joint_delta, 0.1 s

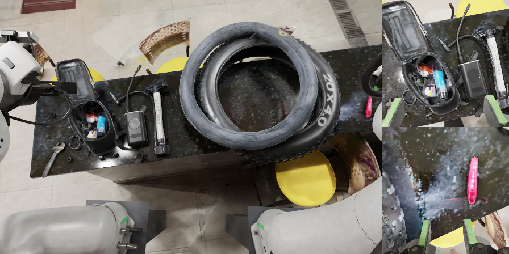R joints -5 18 -34 -117 18 136 -32, 489 -675 163, 10 -2 -99, -27 -96 -1, 41. L joints 5 -63 6 -161 0 126 10, 346 360 379, 46 -1 -89, 2 -100 2, 91. Camera 67 -5 907, 33 3 -94, 4 -100 -1

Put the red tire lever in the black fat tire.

R431654528638547453473499
